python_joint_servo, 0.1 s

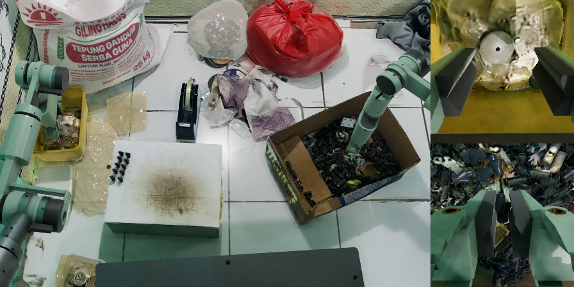R joints 156 -56 -159 -61 78 82 -25, 528 -384 91, -2 -2 -100, 88 -48 -1, 10. L joints 34 90 -97 -36 0 84 -99, 652 448 89, 12 7 -99, 99 -4 12, 45. Camera 13 37 1355, 40 -2 -92, -6 -100 0
right.servo_j([2.728, -0.972, -2.778, -1.066, 1.358, 1.425, -0.431])
right.gripper.move(0.010)
left.servo_j([0.591, 1.574, -1.688, -0.622, 0.001, 1.459, -1.727])
left.gripper.move(0.045)

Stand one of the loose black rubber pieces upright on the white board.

right.servo_j([2.731, -0.936, -2.604, -1.167, 1.300, 1.576, -0.403])
right.gripper.move(0.005)
left.servo_j([0.584, 1.569, -1.686, -0.736, -0.002, 1.589, -1.724])
left.gripper.move(0.046)
